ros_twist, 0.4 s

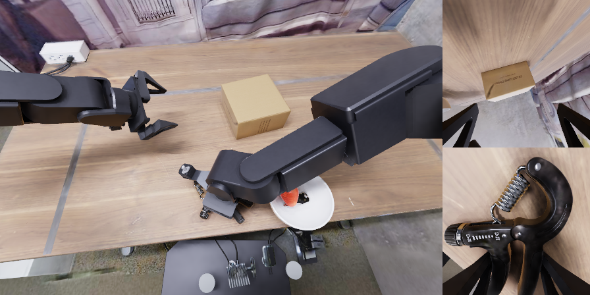R 347 18 15, 0 1 -100, 92 -38 0, 53. L 538 162 128, 45 -62 -64, 89 34 30, 92. Base. Camera 218 28 501, 49 0 -87, 1 -100 0

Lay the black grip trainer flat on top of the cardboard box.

right_twist: {linear: {x: 0.004, y: -0.009, z: 0.007}, angular: {x: -0.02, y: 0.02, z: -0.05}}
right_gripper: {position: 0.040}
left_twist: {linear: {x: 0.000, y: 0.000, z: 0.000}, angular: {x: 0.00, y: 0.00, z: 0.00}}
left_gripper: {position: 0.092}
cmd_vel: {linear: {x: 0.000, y: 0.000}, angular: {z: 0.000}}
